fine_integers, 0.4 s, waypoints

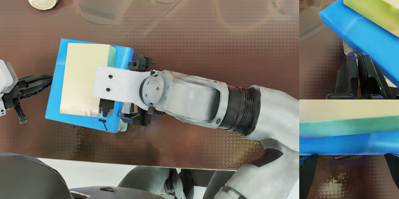R 216 34 131, 8 69 -72, 99 -13 -1, 82. L 230 202 138, 43 -63 -65, -81 -58 1, 3. Camera 149 -198 721, 8 30 -95, 7 -95 -30
21554,3395,13053,-19002,-16664,-7579,8180,22986,20189,13849,22614,-11564,10342,314

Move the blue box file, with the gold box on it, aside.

23676,2993,13852,-18621,-16567,-7989,8180,24863,18106,13871,22141,-11657,10032,380
